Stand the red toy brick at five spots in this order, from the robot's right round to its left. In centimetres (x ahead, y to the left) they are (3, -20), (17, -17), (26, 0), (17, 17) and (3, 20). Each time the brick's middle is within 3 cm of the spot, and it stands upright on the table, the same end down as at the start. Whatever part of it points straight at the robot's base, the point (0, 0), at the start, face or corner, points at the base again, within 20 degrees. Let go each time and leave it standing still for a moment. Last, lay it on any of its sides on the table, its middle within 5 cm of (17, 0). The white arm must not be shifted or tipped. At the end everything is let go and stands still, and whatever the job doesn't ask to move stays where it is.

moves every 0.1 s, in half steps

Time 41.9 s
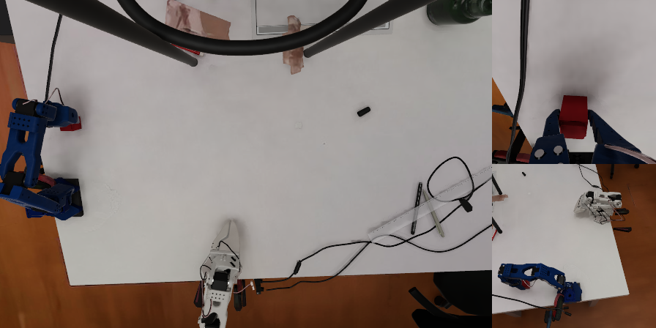C606 R397684224494595471600506500031

R504484500506506497490
R510470499512508497490
R526466498514518497490
R537474491512526497490
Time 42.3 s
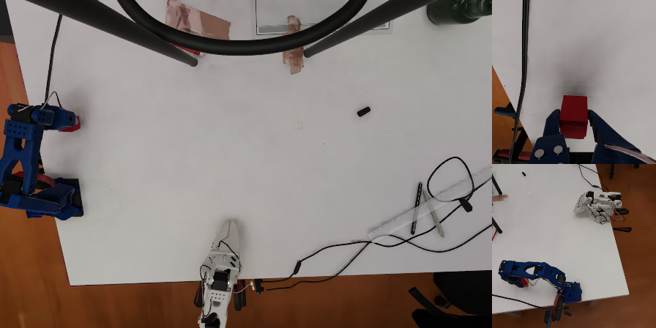C606 R399679225494597478600504494031

R545482488518532494490
R545490488521532492490
R547496486521532490490
R545498484521532490490
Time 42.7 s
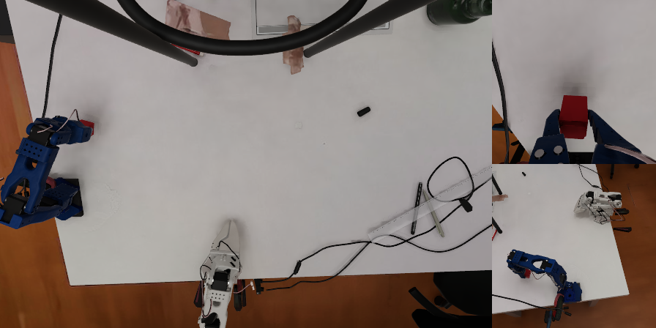C606 R409677222496600492596501472031

R542500480521532488490
R542500478521530488490
R542500476519532488490
R542498476519532486490
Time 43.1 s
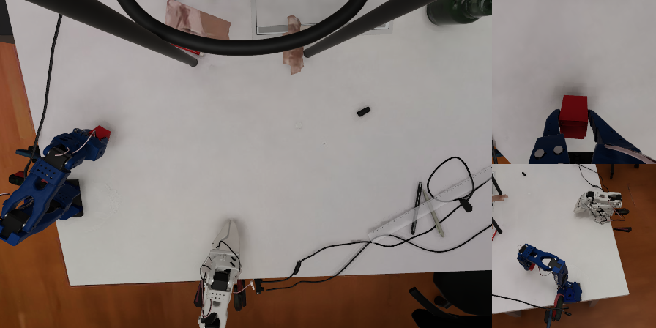C606 R416677218503600504589499455031

R540498474519532484490
R538500471519532484490
R537500469519532484490
R537498467517530482490
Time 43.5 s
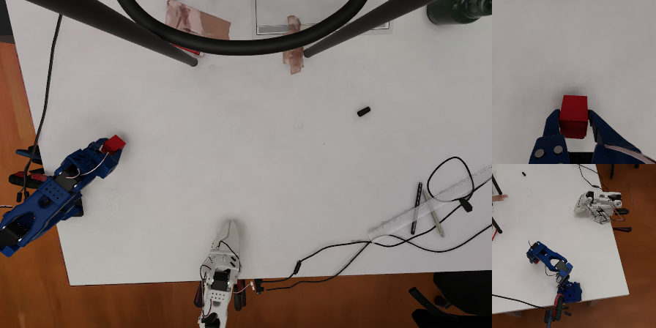C606 R424677212516597515577497436031

R535498465517532482490
R533498465517532482490
R531498463514530481490
R529498461514530481490
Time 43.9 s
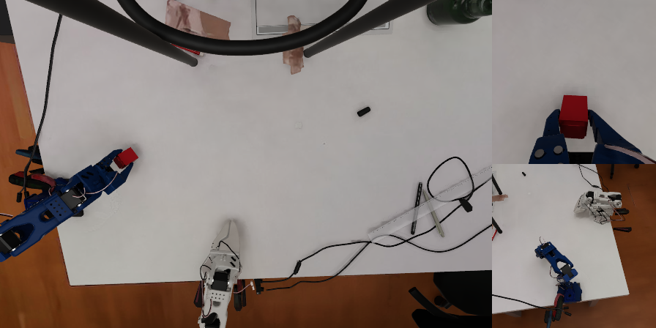C606 R432677204534592521559496419031

R527498460514532481490
R524498458512532479490
R524498456512532479490
R520500456510530479490
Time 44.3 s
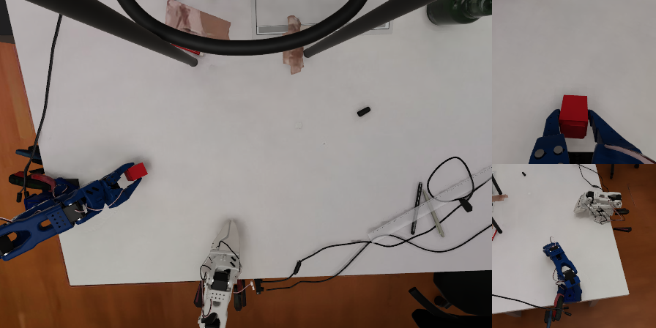C606 R437677195551584519539497408031

R520498454510530477490
R516498452510530477490
R514498453508530477490
R510498455506530479490
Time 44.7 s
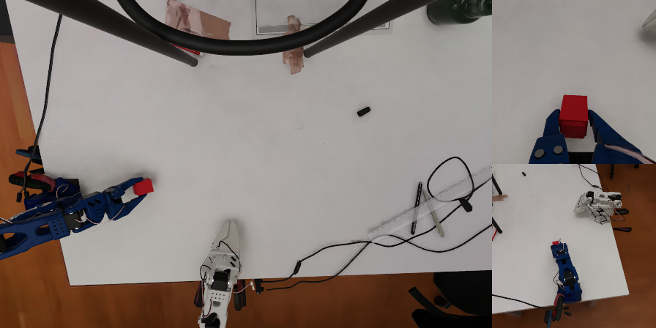C606 R440676186567574511519498402031

R508498471505518486490
R506500475503516488490
R504500474503518486490
R502502474503516488490
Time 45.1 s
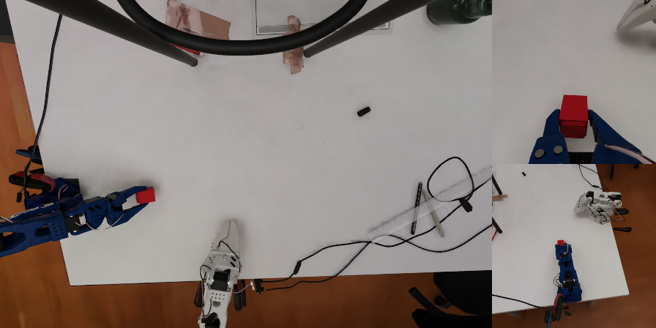C606 R441676181574567505508499400031

R504500478503514490490
R503500486501510494490
R501502488501508494490
R501504486501508492490
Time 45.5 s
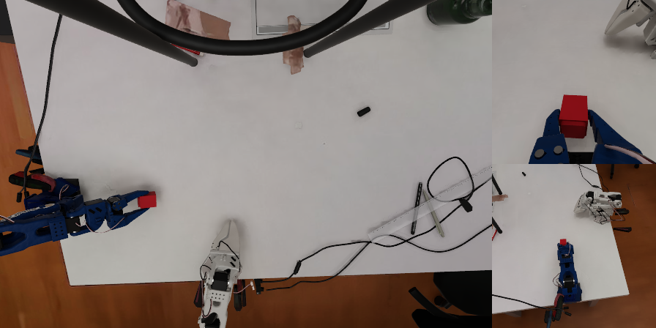C606 R442676178578563501502499400031

R499508484501510494490
R499510484502510496490
R499508488502508496490
R497504492
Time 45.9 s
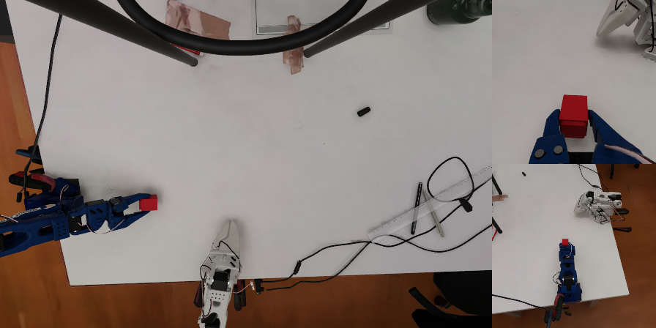C606 R442677176580559498497500400031

R498502496
hold
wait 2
R498510496505504506509
R496520496507506511500
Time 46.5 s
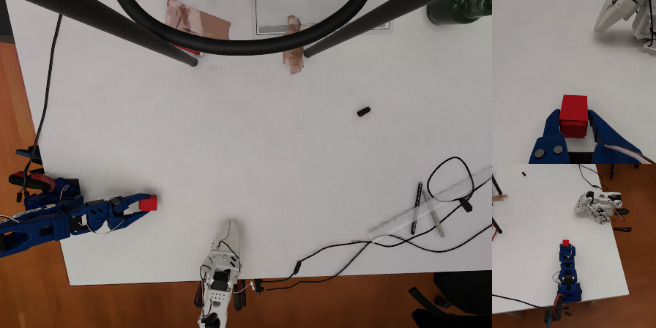C606 R441679175578562497495502400031

R498522498507506511500
R498520500507506509500
R496512500504504504500
R488514499
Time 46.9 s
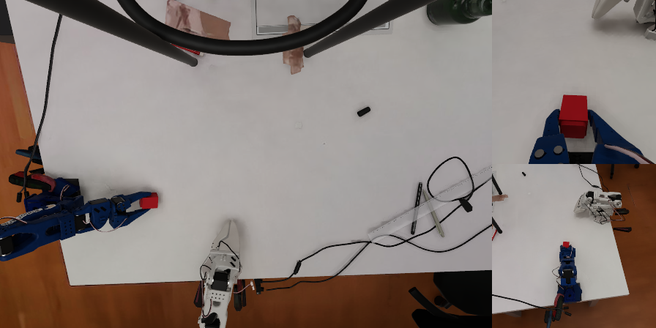C606 R441682175576565497491505401031

R488510499
R486512499
R482514500
R482514500501500506500
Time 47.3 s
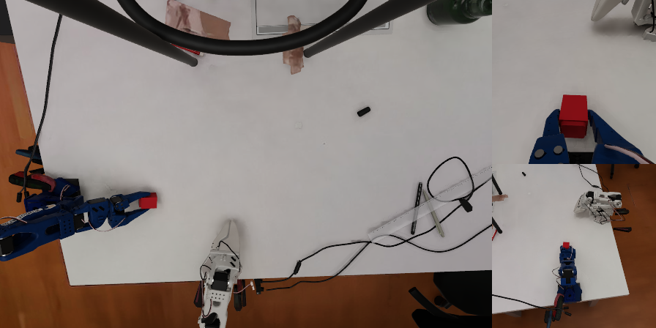C606 R440682175578563497491505401031

R480516500501500506500
R478518500501500506500
R482516502501500508500
R486514501501500510514
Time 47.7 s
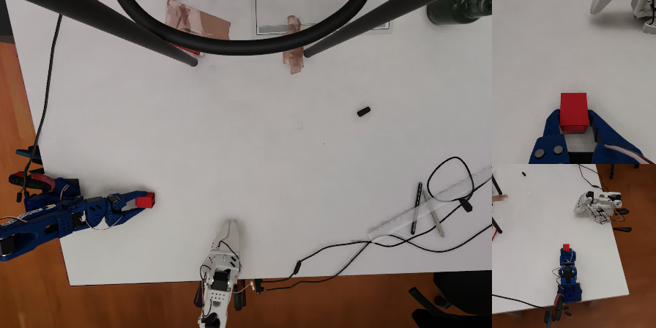C606 R438684175577564496491505401032

R494506501500500504509
R496504500500500504505
R498504500
hold
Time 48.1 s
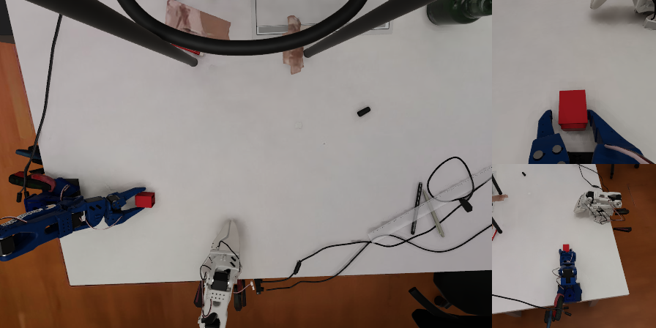C606 R437685175575566497491505401040

hold
hold
hold
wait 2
R497496494500504498516
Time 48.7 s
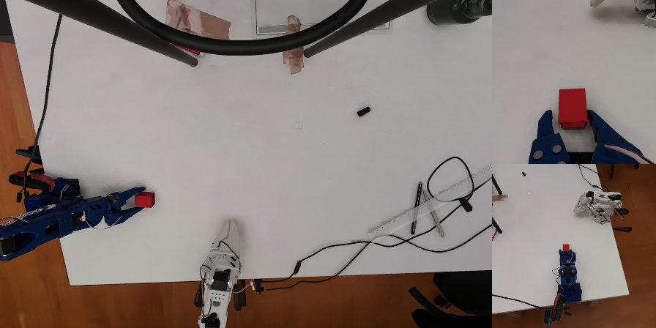C606 R437685175575566496490505401042

R495490488500508498516
R485480489501508508512
R483482493501504512500
R478474496501504516500
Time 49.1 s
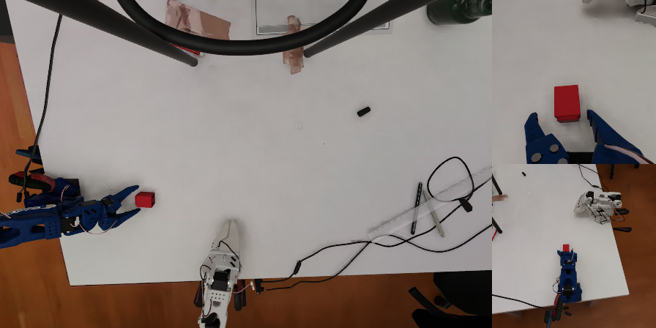C606 R434683174571571494486505401056

R462464497500502522500
R458450498496498520500
R454450498496496520500
R454448498496496520500
